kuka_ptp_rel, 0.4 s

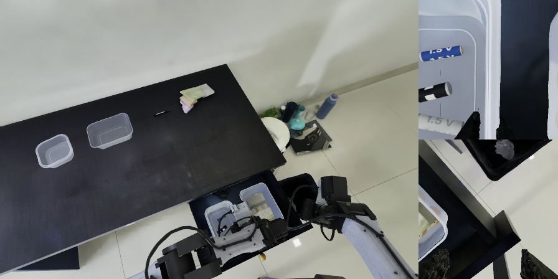R joints -6 74 38 -41 2 13, 230 -345 33, 20 -7 -98, -34 -94 0, 53. L joints -71 150 111 -53 -24 -92, 219 -110 -88, 37 16 -91, 36 -93 -3, 13. Camera 77 14 832, 49 -2 -87, -3 -100 1

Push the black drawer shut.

R: GRIP(54.2)
L: PTP_REL {A1 -0.06, A2 0.15, A3 0.47, A4 -0.56, A5 -0.10, A6 -0.45}
L: GRIP(35.6)
